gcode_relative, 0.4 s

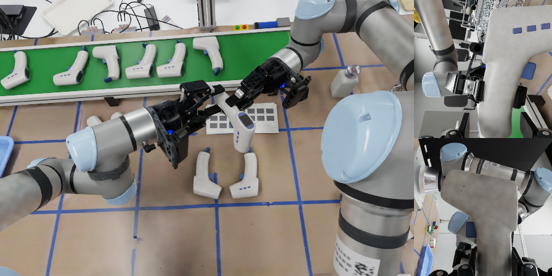R 487 -46 285, -65 75 14, 3 -16 99, 39. L 506 -21 288, 48 -84 -26, -26 15 -95, 59. Camera 178 -13 815, 40 4 -91, -3 -100 -5

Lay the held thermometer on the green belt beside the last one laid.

T1 G91 G1 X0.0 Y0.0 Z0.0 A0.0 B0.0 C0.0 S0.0
T2 G91 G1 X-0.5 Y0.6 Z0.3 A-0.1 B0.1 C-0.1 S16.8
